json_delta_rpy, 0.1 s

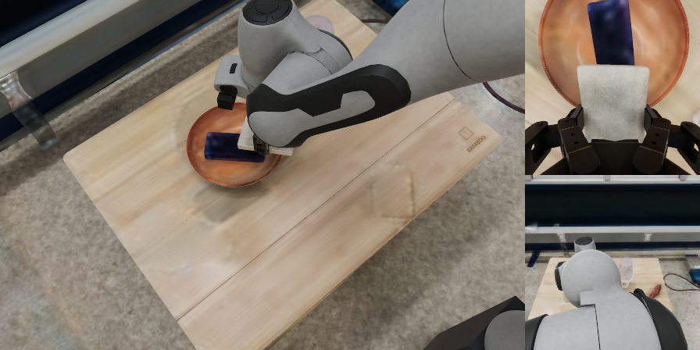R 600 100 109, 1 -1 -100, 61 -79 2, 63. Camera 213 420 890, 37 -29 -89, -64 -77 -2

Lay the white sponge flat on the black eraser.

{"arm": {"position": {"x": 7.4, "y": 6.2, "z": -6.7}, "rotation": {"roll": -0.1, "pitch": 0.0, "yaw": 0.5}}}
